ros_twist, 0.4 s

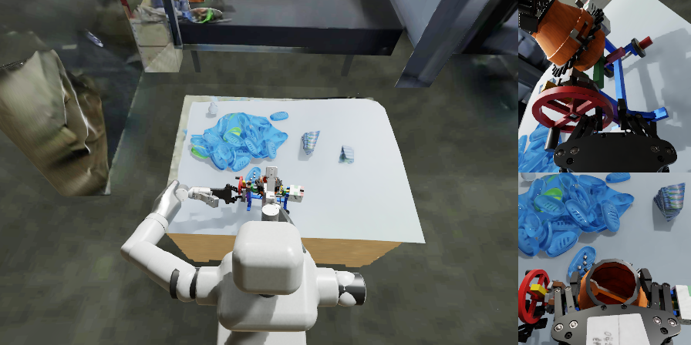R 447 -10 233, 88 1 -47, 1 -100 -2, 69. L 431 117 121, 9 -98 -19, -73 6 -68, 18. Camera -122 19 1243, 51 1 -86, 3 -100 1

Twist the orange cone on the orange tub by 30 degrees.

right_twist: {linear: {x: 0.001, y: -0.002, z: 0.004}, angular: {x: 0.00, y: 0.00, z: 0.01}}
right_gripper: {position: 0.070}
left_twist: {linear: {x: 0.000, y: 0.004, z: -0.001}, angular: {x: 0.00, y: 0.00, z: 0.00}}
left_gripper: {position: 0.017}
